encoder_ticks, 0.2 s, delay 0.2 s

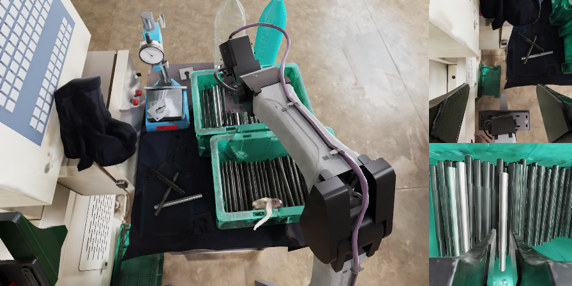R joints 18 119 104 -39 10 13, 495 -90 135, 60 1 -80, 4 -100 1, 17. L joints 8 48 93 -81 7 5, 155 234 369, 81 -1 -59, -1 -100 0, 87. Camera 107 -10 706, 43 -2 -90, -5 -100 0
2257,3406,3234,1600,2162,2192,17,2138,2598,3103,1131,2123,2106,87

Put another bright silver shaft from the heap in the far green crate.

2267,3382,3246,1585,2151,2199,17,2138,2598,3103,1131,2123,2106,87
